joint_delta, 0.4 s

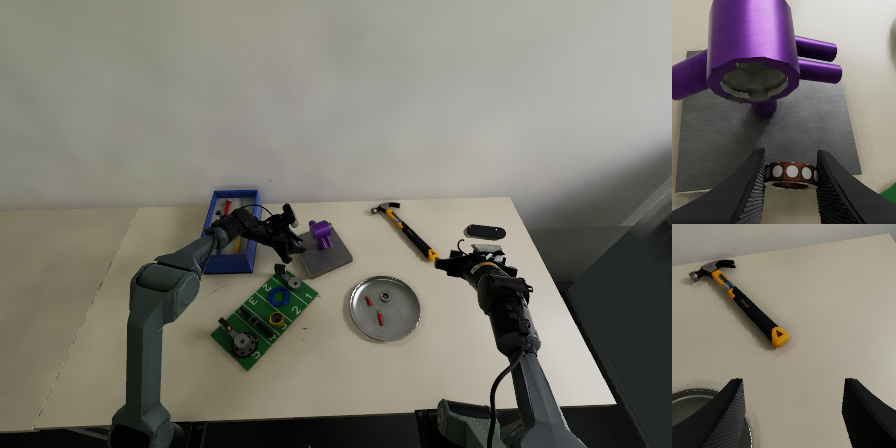R joints -10 60 -45 0 30 0, 304 -367 267, 75 -15 -64, -20 -98 -1, 56. L joints -17 132 -99 -47 47 82, 476 32 103, 21 -63 -75, -95 -32 0, 27. Camera -111 -55 895, 64 -2 -77, -4 -100 0

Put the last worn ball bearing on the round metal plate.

R500500500500500500499 L391429569617439294484
